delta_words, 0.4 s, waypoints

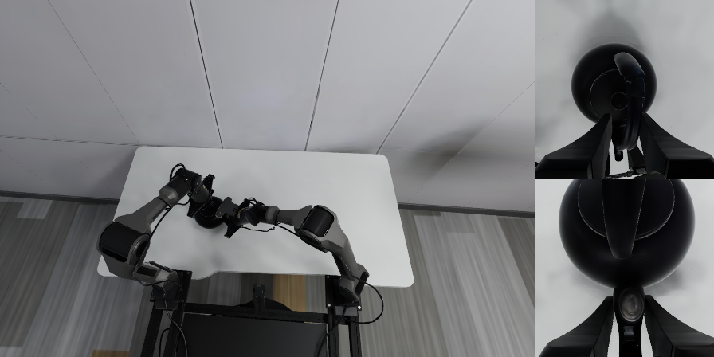R -135 1040 408, -50 84 22, 41 0 91, 29. L -214 938 439, 6 99 15, 40 -16 90, 27. Camera 1092, 1 87 50, 100 -2 0

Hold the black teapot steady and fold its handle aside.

R up 4 tipaway 0 close 20 L left 15 down 14 near 38 tipaway 11 tipright 5 close 1
